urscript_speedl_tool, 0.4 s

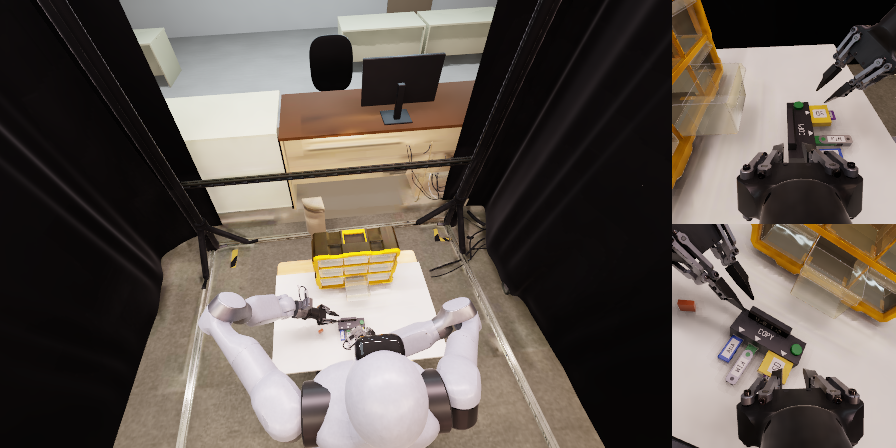R 89 1316 432, 0 82 57, 83 -32 46, 30. L -31 1317 490, 76 64 5, 7 0 -100, 27. Camera 1383, -2 78 63, 100 3 0

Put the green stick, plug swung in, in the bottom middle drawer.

speedl(in_tool([-0.009, -0.090, -0.011, 0.13, -0.34, 0.59]), a=5) # right
rq_move(169) # right
speedl(in_tool([0.000, 0.000, 0.000, 0.00, 0.00, 0.00]), a=5) # left
rq_move(179) # left
